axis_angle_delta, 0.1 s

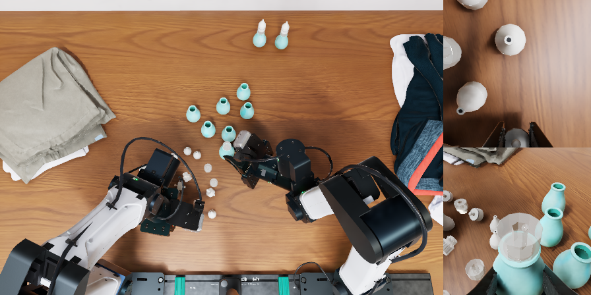R 305 6 68, 47 80 -36, 86 -51 -2, 27. L 157 140 26, -5 -20 -98, -98 19 1, 19. Camera 24 30 908, 33 -1 -94, 0 -100 1

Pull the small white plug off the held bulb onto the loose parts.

right gripper: 1.6
left position: 0.2 0.4 -0.2; rotation: 0.97 -0.25 0.04 1.6; gripper: 0.6
